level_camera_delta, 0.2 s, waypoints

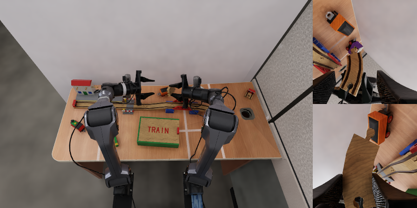R 83 784 539, -77 46 45, 11 79 -60, 40. L -21 771 548, 86 38 35, 2 -70 71, 57. Camera 921, 0 86 50, 100 0 0

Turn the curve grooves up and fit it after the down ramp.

R481486511506498510487 L518500507502502495501
